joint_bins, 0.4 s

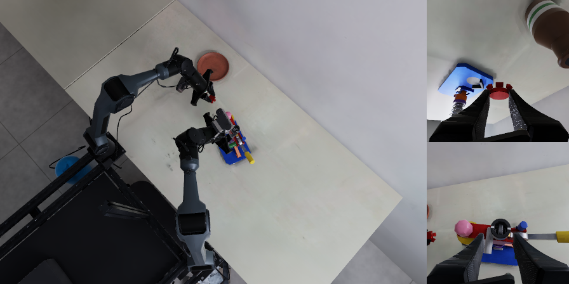R joints 52 110 -94 -44 64 80, 388 -35 227, 70 -16 -70, -23 -97 -1, 42. L joints -7 123 -95 -32 57 -104, 460 148 116, 20 -47 -86, 92 38 0, 28. Camera 105 -255 1337, 18 20 -96, 73 -68 0

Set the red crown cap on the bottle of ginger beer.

128 128 128 128 128 128 104 149 126 114 135 135 107 66
